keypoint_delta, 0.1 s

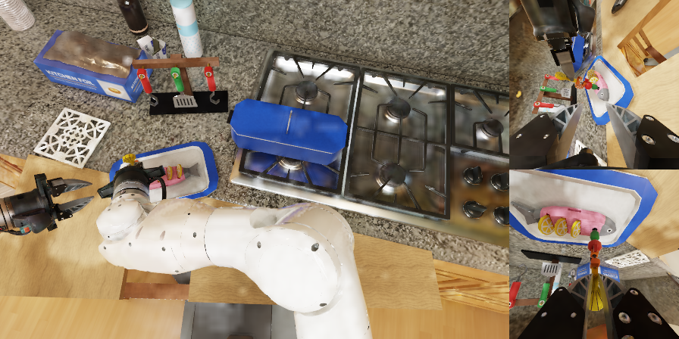R -303 707 321, -31 63 71, -92 -1 -40, 11. L -414 730 259, 72 50 47, -15 78 -60, 39. Camera 849, 0 92 40, 100 0 0

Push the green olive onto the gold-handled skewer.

R500504500490500496510500505 L500500500500503498501496503
